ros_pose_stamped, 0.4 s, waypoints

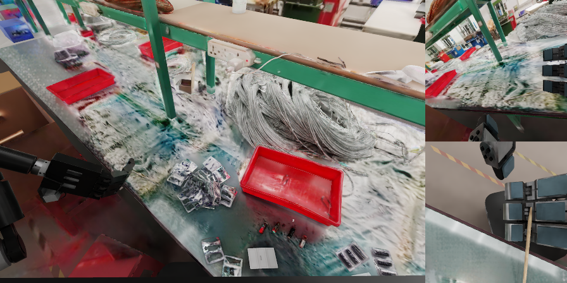R -177 -261 30, -29 -24 -93, -75 -55 37, 9, tips -112 -72 125, -88 -85 117, -64 -102 117, -43 -121 111. L 464 420 198, 89 31 -35, 31 -95 -5, 114, tips -111 41 144, -161 174 130, -136 197 129, -109 215 122. Base. Camera 41 -2 768, 69 1 -72, 0 -100 -1
right_pose: {position: {x: -0.1768, y: -0.2608, z: 0.0300}, orientation: {x: 0.877, y: -0.441, z: -0.077, w: 0.175}}
right_gripper: {position: 0.0093}
right_thumb: {thumb_x: -0.1116, thumb_y: -0.0721, thumb_z: 0.1248}
right_index: {index_x: -0.0882, index_y: -0.0850, index_z: 0.1174}
right_middle: {middle_x: -0.0643, middle_y: -0.1020, middle_z: 0.1167}
right_ring: {ring_x: -0.0428, ring_y: -0.1213, ring_z: 0.1109}
left_pose: {position: {x: 0.4642, y: 0.4200, z: 0.1983}, orientation: {x: -0.812, y: -0.114, z: -0.561, w: 0.109}}
left_gripper: {position: 0.1140}
left_thumb: {thumb_x: -0.1114, thumb_y: 0.0414, thumb_z: 0.1441}
left_index: {index_x: -0.1608, index_y: 0.1742, index_z: 0.1298}
left_middle: {middle_x: -0.1361, middle_y: 0.1969, middle_z: 0.1293}
left_ring: {ring_x: -0.1086, ring_y: 0.2147, ring_z: 0.1217}
base: {forward: 0.0000, left: 0.0000, turn_left: 0.000}

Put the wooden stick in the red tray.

right_pose: {position: {x: -0.1261, y: -0.2689, z: 0.0306}, orientation: {x: 0.877, y: -0.442, z: -0.072, w: 0.173}}
right_gripper: {position: 0.0084}
right_thumb: {thumb_x: -0.1115, thumb_y: -0.0719, thumb_z: 0.1249}
right_index: {index_x: -0.0881, index_y: -0.0849, index_z: 0.1173}
right_middle: {middle_x: -0.0649, middle_y: -0.1029, middle_z: 0.1172}
right_ring: {ring_x: -0.0427, ring_y: -0.1211, ring_z: 0.1108}
left_pose: {position: {x: 0.4645, y: 0.4198, z: 0.1983}, orientation: {x: -0.812, y: -0.113, z: -0.562, w: 0.112}}
left_thumb: {thumb_x: -0.1115, thumb_y: 0.0415, thumb_z: 0.1440}
left_index: {index_x: -0.1605, index_y: 0.1739, index_z: 0.1300}
left_middle: {middle_x: -0.1354, middle_y: 0.1961, middle_z: 0.1297}
left_ring: {ring_x: -0.1087, ring_y: 0.2147, ring_z: 0.1217}
base: {forward: 0.0000, left: 0.0000, turn_left: 0.001}
